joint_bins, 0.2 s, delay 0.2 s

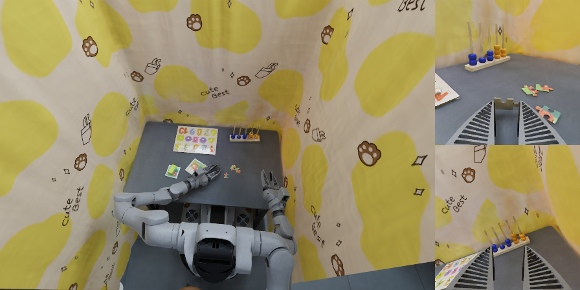R joints -141 -3 23 -153 44 -24 7, 426 -262 212, 97 16 -17, 7 -91 -41, 47. L joints 43 62 97 -100 -53 -26 8, 530 26 24, 66 -69 -28, -72 -69 0, 36. Camera -159 3 1384, 54 2 -84, 8 -100 2

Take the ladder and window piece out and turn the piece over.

128 128 128 128 128 128 128 101 128 128 127 128 128 128 128 69
